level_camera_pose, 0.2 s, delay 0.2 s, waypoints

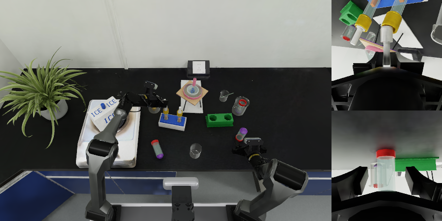R 388 948 454, -3 51 86, -100 -3 -2, 61. L -23 812 626, 69 59 42, -68 36 63, 11. Camera 998, -1 82 57, 100 2 0
R597737363497551586400497498061 L494703406569559542432536563011

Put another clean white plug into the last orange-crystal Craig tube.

R597737363497552586400497499062 L495696407571552547432535564000
